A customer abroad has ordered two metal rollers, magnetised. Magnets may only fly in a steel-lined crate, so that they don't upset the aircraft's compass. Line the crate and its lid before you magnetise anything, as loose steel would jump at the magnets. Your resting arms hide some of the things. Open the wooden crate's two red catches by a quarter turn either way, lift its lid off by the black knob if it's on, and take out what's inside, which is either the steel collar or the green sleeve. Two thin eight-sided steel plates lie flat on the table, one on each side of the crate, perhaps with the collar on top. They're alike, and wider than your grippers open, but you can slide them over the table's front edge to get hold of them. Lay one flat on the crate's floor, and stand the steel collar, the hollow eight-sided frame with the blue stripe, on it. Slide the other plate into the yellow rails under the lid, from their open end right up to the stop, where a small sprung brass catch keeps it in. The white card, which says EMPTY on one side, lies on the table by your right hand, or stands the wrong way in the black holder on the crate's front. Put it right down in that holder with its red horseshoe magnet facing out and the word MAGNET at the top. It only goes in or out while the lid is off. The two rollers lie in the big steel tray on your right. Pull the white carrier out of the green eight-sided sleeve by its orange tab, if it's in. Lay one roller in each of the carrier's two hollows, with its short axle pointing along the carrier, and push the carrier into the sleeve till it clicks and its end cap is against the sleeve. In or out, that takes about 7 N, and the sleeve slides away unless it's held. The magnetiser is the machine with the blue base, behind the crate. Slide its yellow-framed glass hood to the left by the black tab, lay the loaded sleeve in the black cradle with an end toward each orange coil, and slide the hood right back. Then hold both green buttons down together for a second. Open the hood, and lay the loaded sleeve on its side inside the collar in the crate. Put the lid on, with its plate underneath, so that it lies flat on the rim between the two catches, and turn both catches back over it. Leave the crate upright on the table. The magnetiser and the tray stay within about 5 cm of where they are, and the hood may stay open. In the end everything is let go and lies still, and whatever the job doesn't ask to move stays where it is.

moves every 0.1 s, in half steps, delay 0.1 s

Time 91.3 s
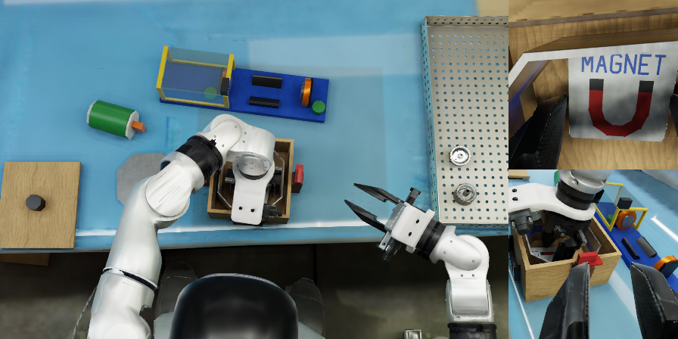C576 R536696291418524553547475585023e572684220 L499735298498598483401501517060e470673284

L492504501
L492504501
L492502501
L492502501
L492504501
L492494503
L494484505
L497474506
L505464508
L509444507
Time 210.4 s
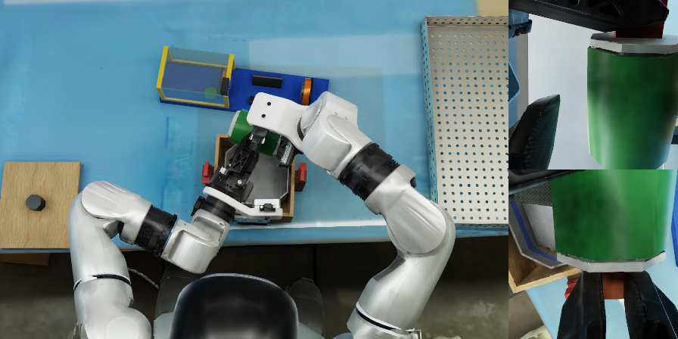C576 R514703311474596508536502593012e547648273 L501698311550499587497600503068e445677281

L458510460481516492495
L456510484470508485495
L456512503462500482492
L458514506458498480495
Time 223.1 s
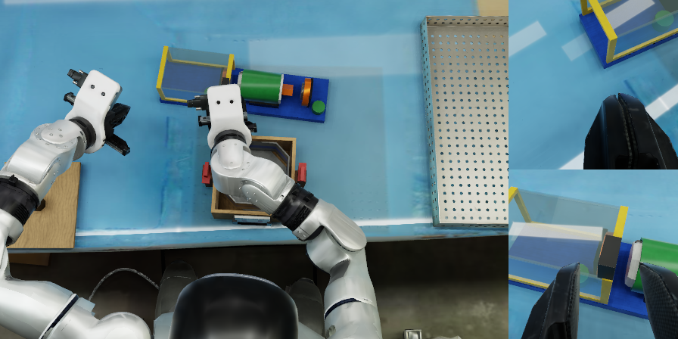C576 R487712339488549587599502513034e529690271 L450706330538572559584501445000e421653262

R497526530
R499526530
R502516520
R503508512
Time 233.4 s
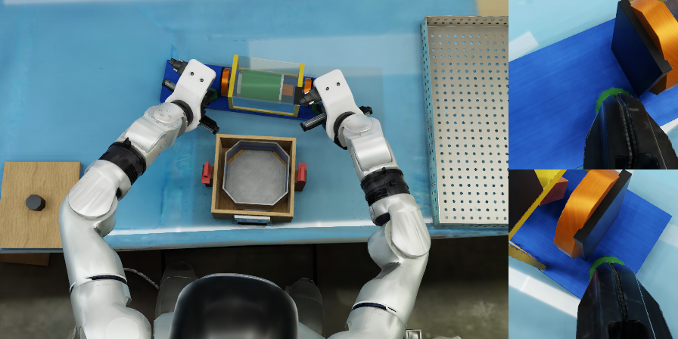C576 R529731339469575558589501545000e550680271 L483731346540569560583501444000e446676282

R505518487494502499500 L495516490
R505520487492502499500 L493518491494500505500
R505520487492502499500 L493518489494500505500
R505520487492502499500 L493516491494500503500
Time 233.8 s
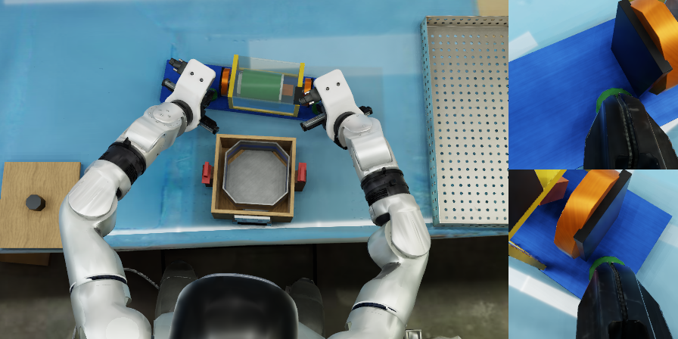C576 R529731339469575558589502545000e550680271 L483731346540569560583501444000e446676282

R503518488494500499500 L495516490
R503518488494500497500 L495516490
R503518488494500497500 L493516491496498504500
R505520485494502497500 L495516490
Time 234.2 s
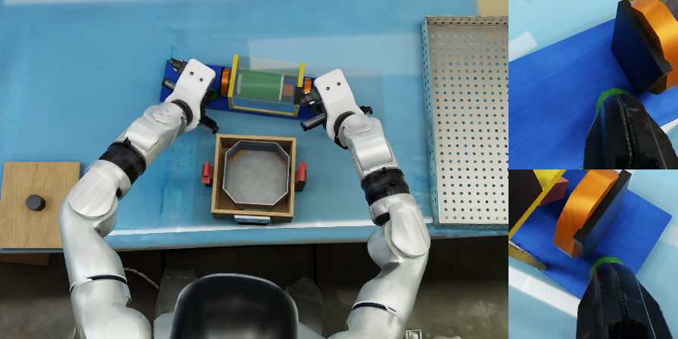C576 R529731339469575558589502545000e550680271 L483731346540569560583500444000e446675282

R505490487494502497500 L493486491
R503460488494500499500 L491458489494500503500
R508426479492502501500 L490426479494500503500
R506398477 L492398477
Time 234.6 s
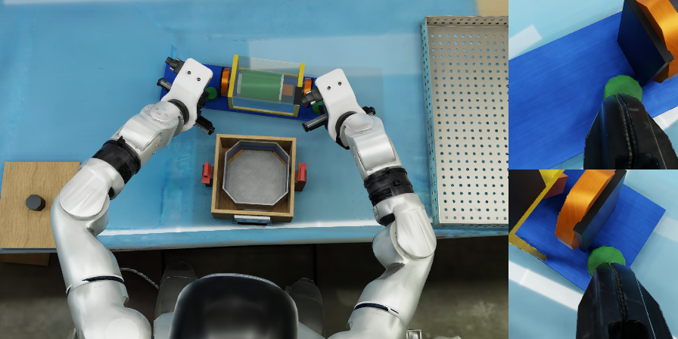C576 R532727337472579555590501544000e553678270 L479726344536573558583503445000e442671281

R488402483509506505514 L480416466496512502514
R472424485515514506513 L467452453491522507510
R471448491515512508509 L468478461493520509506
R476454497517516508516 L462490464493522511510
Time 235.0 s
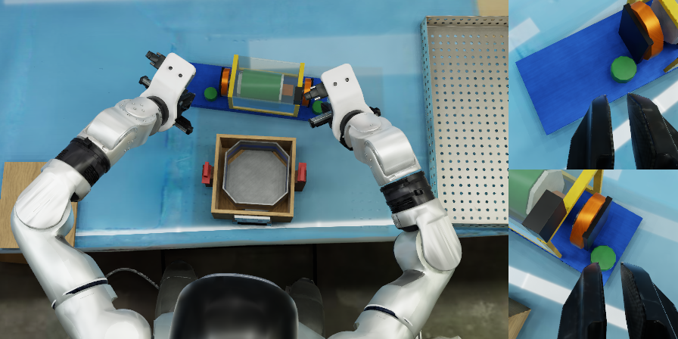C576 R530715334475576560592500539012e558675268 L473716339537576554580503441011e435663278

R478458500521522508515 L454494461493524513510
R476460499521522508508 L448494465495522515506
R470464499521522510509 L448496463494524517513
R472468501523524510509 L446498461492528517512
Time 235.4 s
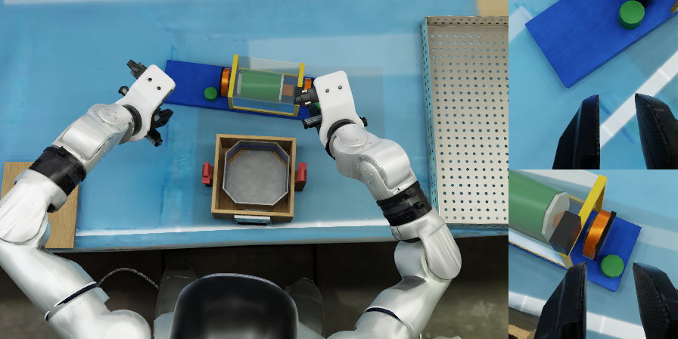C576 R527711333483569571597497526030e558680265 L463716330536583543570506429026e429659273

R474474501521522508505 L446498463494524515506e475494472
R476480503523522508500 L446500463494526515512e475496472
R478488500523524508500e473550491 L444496462494526517512
R480490500523524508500e473548489 L447492469495526515506
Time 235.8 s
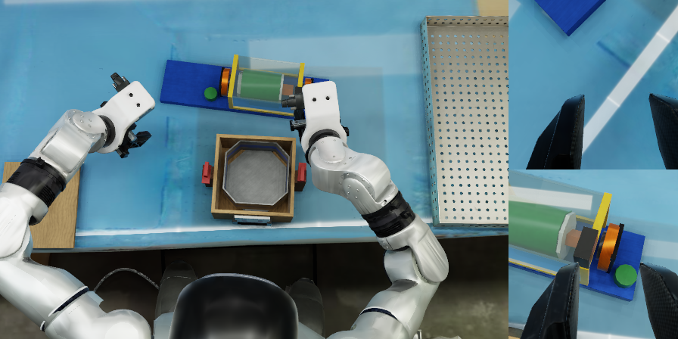C576 R522710332490562578599498514035e556686264 L453717324533588534560508421040e425658269

R487488507523524506500 L444498464494526517507
R491494511523522504500 L442498462494526517507
R487502507518518502500 L442498464494524517500
R493508513512512501500 L444500464494526515500
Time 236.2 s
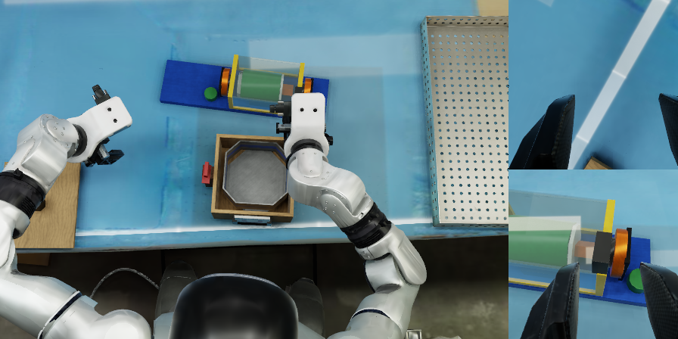C576 R519712333500552586600500500035e551693262 L440717315527593523546509412050e422656263

R496512523508506501500 L440502462492528517500
R503518524504504502500 L438500464494524517500
R501516526 L438504460492524517500
R499514528 L435504459492524517500
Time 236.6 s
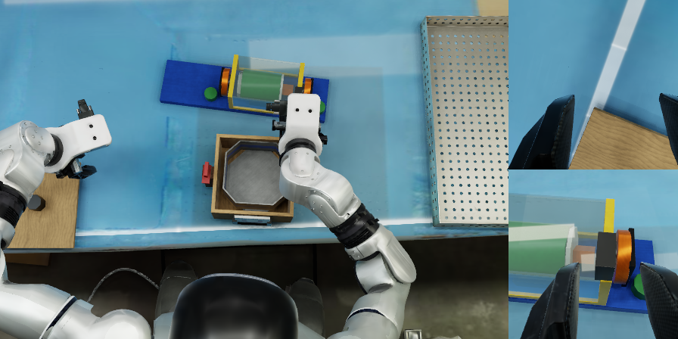C576 R519715336503550587600500496035e548695262 L431717310521596516533508406050e420655260

R497514526 L438504460492524515500
R498506518 L436504461492524517500
R497498510 L431504457490526517500
R497492506 L435502459492522517500
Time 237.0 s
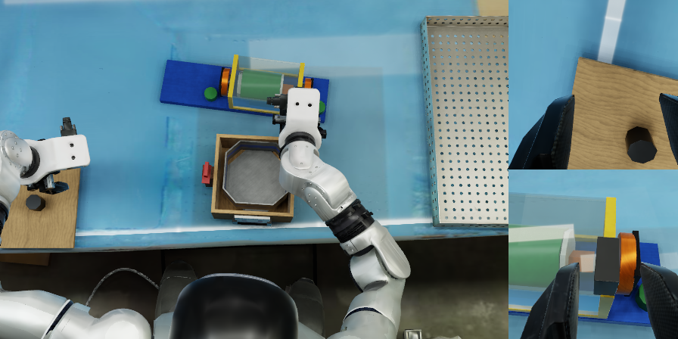C576 R519718339504550587600500496035e546695264 L420718303513599508518505402050e418654257

R494492505504498500484 L433502459492524517500
R492492503504498500483 L431504455490524517500
R492492503504498500491 L433504457490522517500
R464492506502494502500 L457502472493512511500
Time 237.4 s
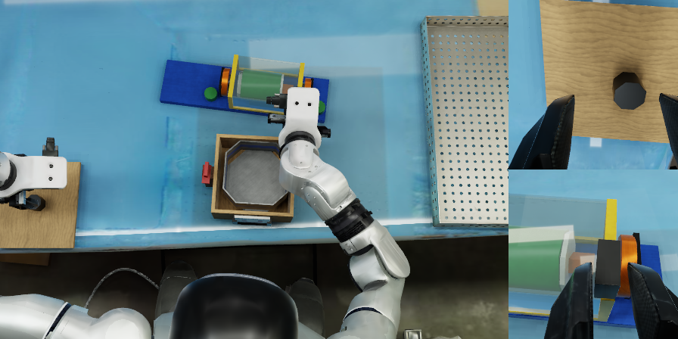C576 R519718340503549587600500496020e546695264 L409719296504600501503501400050e418654255

R439494508502490502500 L480500486496506504500
R421496510502488500500 L493500493
R415496511502486500500 L497500494
R443498508502490500500 L495500494
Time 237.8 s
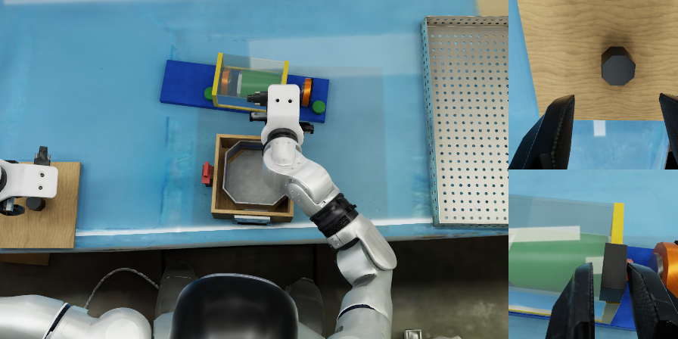C576 R510718341499549587600500501019e541694266 L405719294500600499499499400050e417655254

R445498508502490502500 L495500494
R431498509502488502500 L496500496
R442498506500490502500
R444498506500490500500
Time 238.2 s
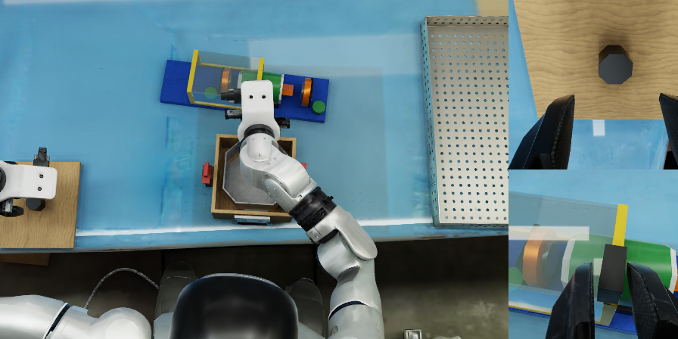C576 R499718343494549587600501506019e533693269 L405719293500600499499499400050e417655254

R434498507500490500500
R444498506502490500500
R460498504502492500500
R468498503502494500500
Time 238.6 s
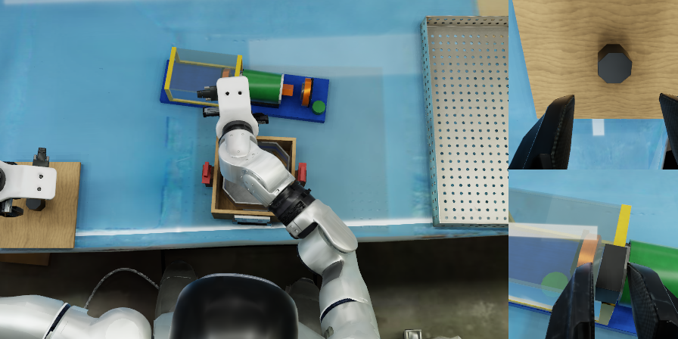C576 R490718344491549587599500511019e526690271 L404719293500600499499499400050e417655254

R466498502502494500500
R466496502502492500500
R474496501502494500500
R480496500
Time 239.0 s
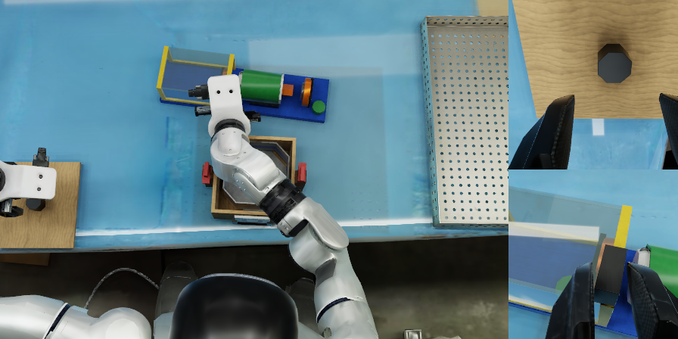C576 R486718345489549587599500512019e523689271 L404719293500600499499499400050e417655254

R486494497
R488494497
R489482489
R490472485
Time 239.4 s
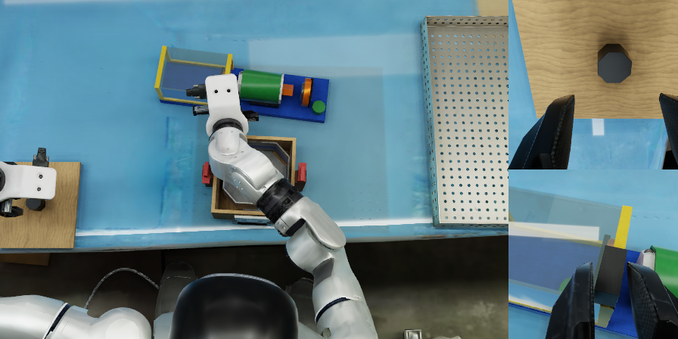C576 R486718345490549587599500512019e523689272 L404719293500600499499499400050e417655254

R492470483500494502500
R496476484
R497480486
R499484488
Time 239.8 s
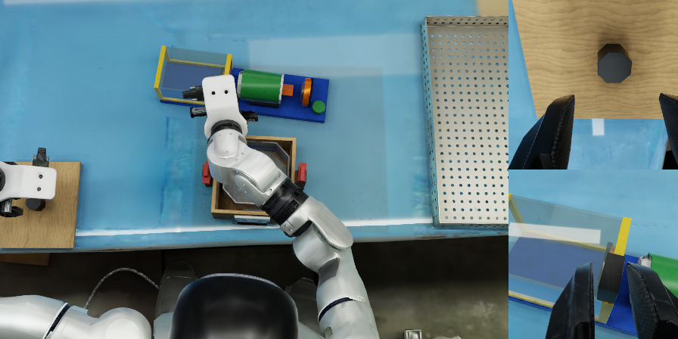C576 R485713342487548587599499515019e525689272 L404719293500600499499499400050e417655254

R505488489
R505488489
R505488491
R503494494
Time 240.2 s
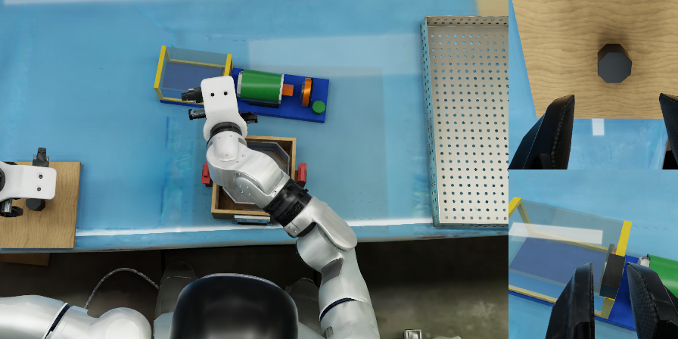C576 R485710341487548587599499515019e526689272 L404719293500600499499499400050e417655254

R504500498e497508494
R504502500
R506500501
hold
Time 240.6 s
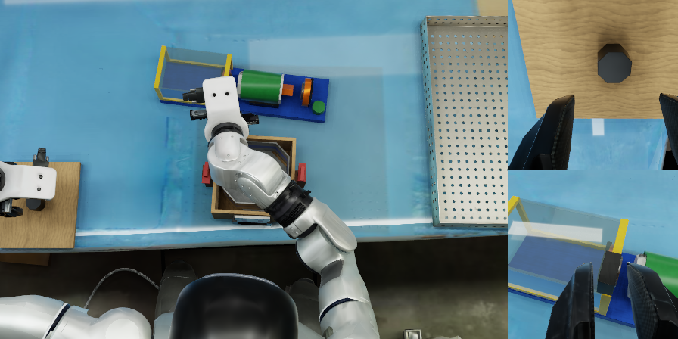C576 R486710340487548587599500515019e526690271 L404719293500600499499499400050e417655254

hold
hold
hold
hold
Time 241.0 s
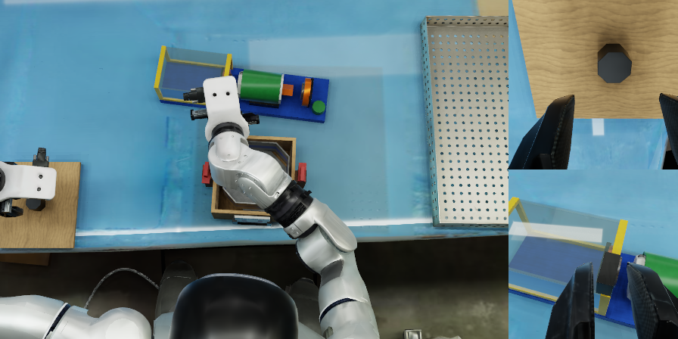C576 R486710340487548587599500515019e527690271 L404719293500600499499499400050e417655254

hold
R512496501499490488500
R522494502497480476500
R528492501495472468500
R526496499492468467500
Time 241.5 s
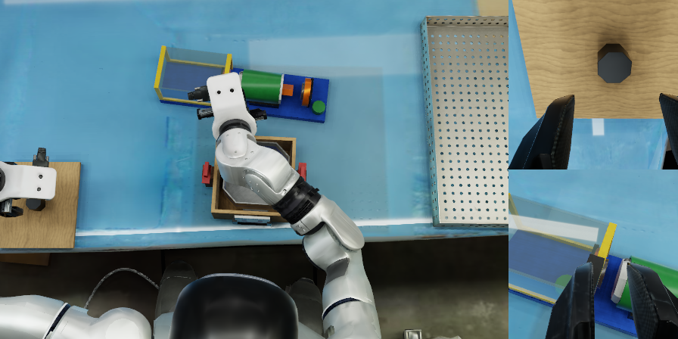C576 R490708341485550585597489524019e530687273 L404719293500600499499499400050e417655254

R528498497492468467505
R530498499492470467505
R530500499492470467505
R532502501492472467500
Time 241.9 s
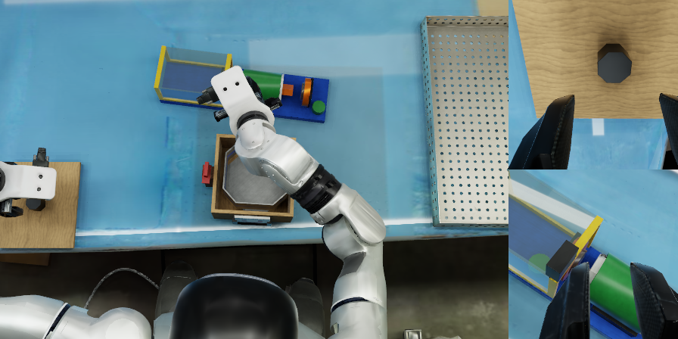C576 R495707341479558579586473543024e536680275 L404719293500600499499499400050e417655254

R538504502494472464500
R539504504494472464500
R541508504494472464500
R541510506494474464500
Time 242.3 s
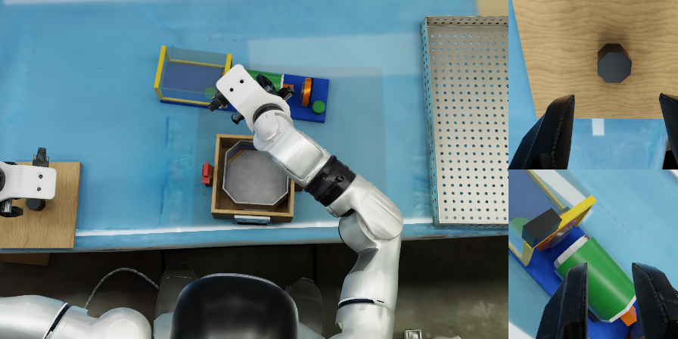C576 R499708341477564573572460557025e540674277 L404719293500600499499499400050e417655254

R547512507496474464500
R547512511496476466500
R547514511496474466500
R548514513498474466500
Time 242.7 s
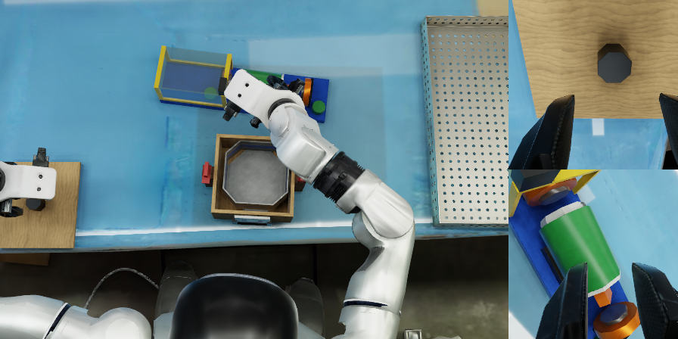C576 R505711340478572566550450571025e542669277 L404719293500600499499499400050e417655254

R548512513499478468500
R544508514499482472500
R538504514501486476500
R532498513503494486500
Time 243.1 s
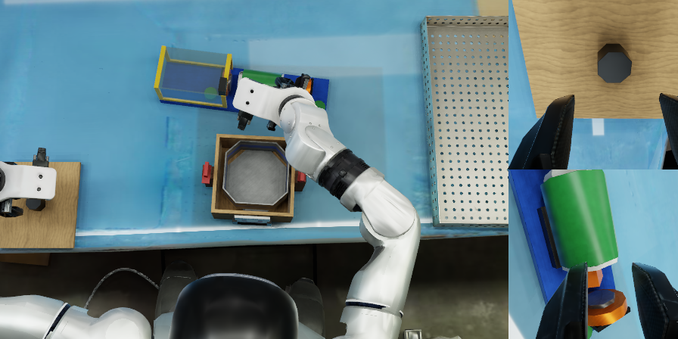C576 R511715340481578560526445579025e543666277 L404719293500600499499499400050e417655254

R530494513503496488500
R530492515503494488500
R532494515503494486500
R532496515503494486500
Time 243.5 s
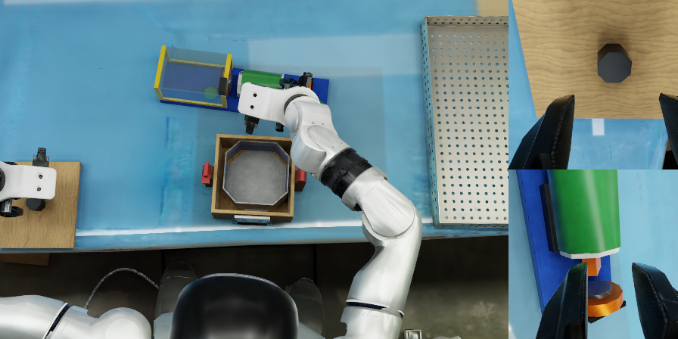C576 R513716340482579558518444581025e543666277 L404719293500600499499499400050e417655254

R532494515503494488500
R528490515503498492500
R522486514504502496500
R518486514506506497500
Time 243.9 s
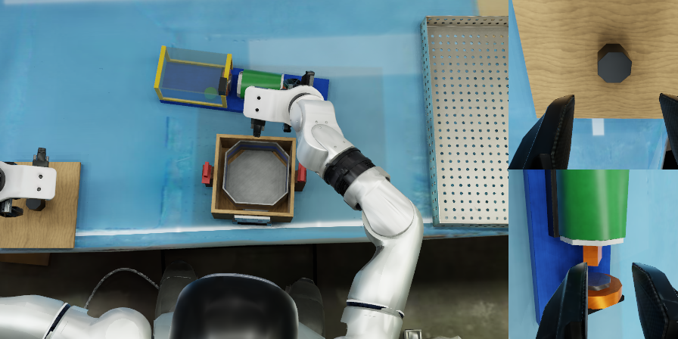C576 R515717340484581557510444582025e543666277 L404719293500600499499499400050e417655254

R516486514506506499500
R516486514504506500500
R515486512
R513488511
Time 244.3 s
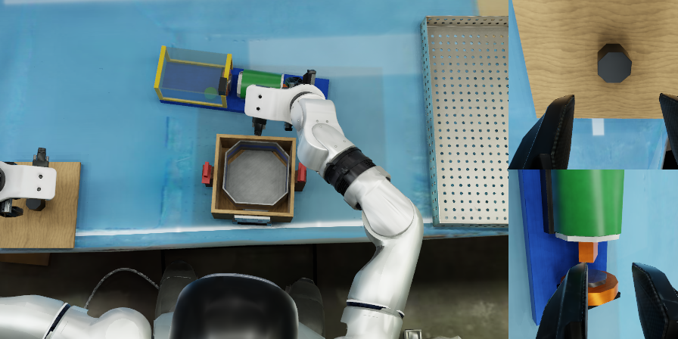C576 R516717341485580557510443582025e543665277 L404719293500600499499499400050e417655254

R507494505
R504496504
R502498502
hold
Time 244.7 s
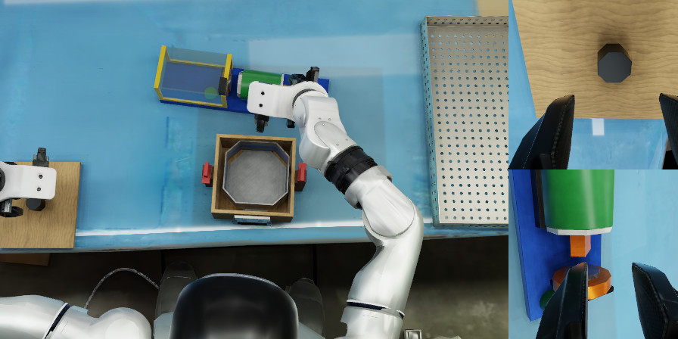C576 R517716342486580558511443581025e543665277 L404719293500600499499499400050e417655254

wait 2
R500518500 L502514500
R500536500 L502528498
R500550500 L502538500500498500500
R496552498 L504538502
R498538498 L502526504
